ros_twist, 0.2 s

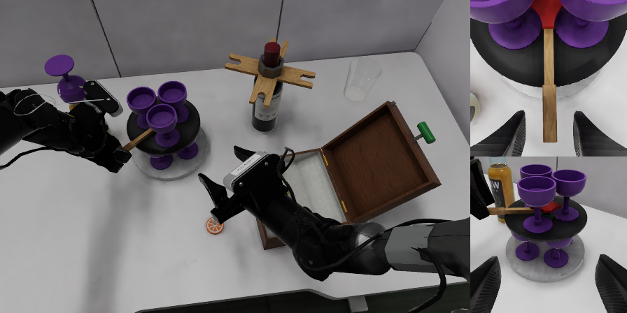R 313 -8 163, 77 57 -28, 59 -80 1, 70. L 397 186 118, 27 -33 -90, -78 -63 0, 35. Camera 17 1 694, 51 -5 -86, -10 -99 0

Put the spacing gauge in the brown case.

right_twist: {linear: {x: 0.000, y: 0.000, z: 0.000}, angular: {x: 0.00, y: 0.00, z: 0.00}}
right_gripper: {position: 0.071}
left_twist: {linear: {x: 0.005, y: -0.007, z: -0.016}, angular: {x: 0.00, y: 0.00, z: 0.00}}
left_gripper: {position: 0.036}
